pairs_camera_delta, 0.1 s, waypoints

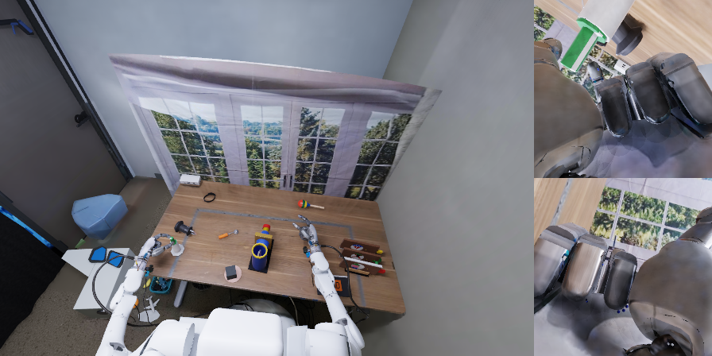R 165 256 1313, -86 -44 24, -38 25 -89, 95, tips -59 -116 225, -58 -230 224, -17 -148 123, 4 -150 118, 19 -160 112. L -527 342 1238, 67 3 74, -64 -49 60, 35, tips -70 137 224, -70 183 225, -34 144 124, -13 145 122, 3 152 113. Camera 1280, 4 -69 -72

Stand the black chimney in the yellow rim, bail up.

L: position x=-12 y=-19 z=-25 rotation rx=-1.4 ry=-1.4 rz=+4.8 grip=+13 thumb thumb_x=-2 thumb_y=-3 thumb_z=+1 index index_x=-2 index_y=+4 index_z=+1
